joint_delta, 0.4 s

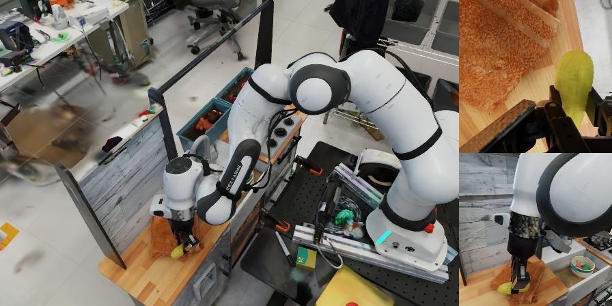R joints 6 56 25 -105 -25 156 -32, 510 360 215, -7 18 -98, -96 24 11, 28. Camera 88 700 1267, 38 -54 -75, -82 -57 0

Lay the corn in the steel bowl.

R360369492308495560462472
